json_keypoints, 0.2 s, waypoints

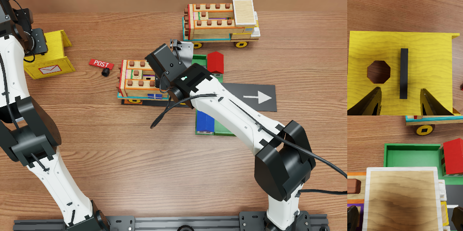R 420 6 155, 61 -7 -79, -9 -100 2, 89. L 534 445 141, 49 11 -86, 21 -98 -1, 39. Camera 18 44 908, 34 -2 -94, -3 -100 1
{"right": {"points": [346.8, 15.4, 249.3, 425.1, 60.9, 153.5, 415.1, -48.0, 156.0]}, "left": {"points": [474.6, 431.6, 244.9, 539.7, 415.7, 141.0, 527.4, 473.7, 141.3]}}

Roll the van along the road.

{"right": {"points": [323.0, 20.5, 281.0, 398.9, 68.4, 184.2, 391.4, -41.3, 186.5]}, "left": {"points": [475.2, 430.0, 244.8, 540.3, 413.0, 141.1, 528.5, 471.1, 141.1]}}
